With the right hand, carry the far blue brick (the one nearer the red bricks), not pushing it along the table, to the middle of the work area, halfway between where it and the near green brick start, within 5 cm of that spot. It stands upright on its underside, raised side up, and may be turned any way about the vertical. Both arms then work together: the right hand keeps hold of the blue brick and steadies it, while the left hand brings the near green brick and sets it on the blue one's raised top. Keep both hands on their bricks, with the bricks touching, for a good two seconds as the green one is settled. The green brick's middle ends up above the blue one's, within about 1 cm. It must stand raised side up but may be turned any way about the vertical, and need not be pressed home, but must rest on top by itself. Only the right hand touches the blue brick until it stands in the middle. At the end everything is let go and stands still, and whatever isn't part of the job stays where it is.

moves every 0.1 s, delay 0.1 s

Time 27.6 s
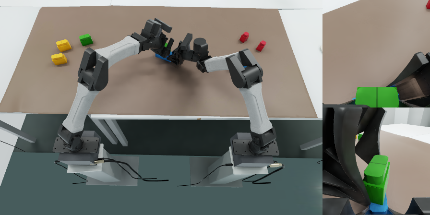C565 R508711430412519543544503590029 L504703430552563558574500433075

R497487504506500503540 L487436486506499495500
R500486503506500503540 L483436482507499495500
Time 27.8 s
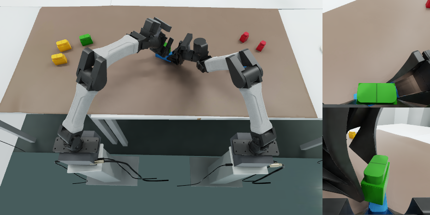C565 R508712429412521543544504590051 L502698428552563558574500433075

R502481503507500504523 L482441480506499496500
R507476500508500504500 L481450478505499496500
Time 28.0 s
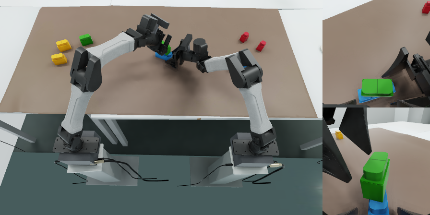C565 R509713429412521542544504590073 L499691425553561559575500433075

R511472497508500504500 L481456477504500497500
R518459496509500505500 L486465483504500497500
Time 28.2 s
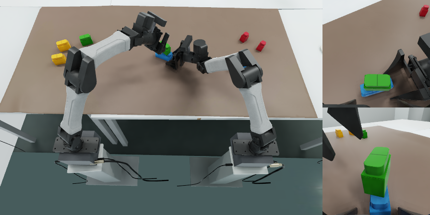C565 R509714428412522542544504590073 L496687422553561559575500434075

R525451493508501505500 L492471491504500497500
R526445494509500506500 L497476496505500496500
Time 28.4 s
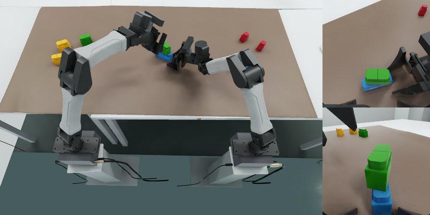C565 R513714425413524543545505589073 L495684421553561559575500434075

R521440497510499507500 L498480497504500497500
R514436499512498508500 L499479497504500497500
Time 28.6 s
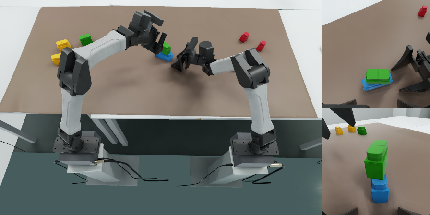C565 R519713424414526544547507588073 L494686420552562559575500434075

R505440500512498508500 L500475498505500496500
R503443499512497507500 L500476499505500496500
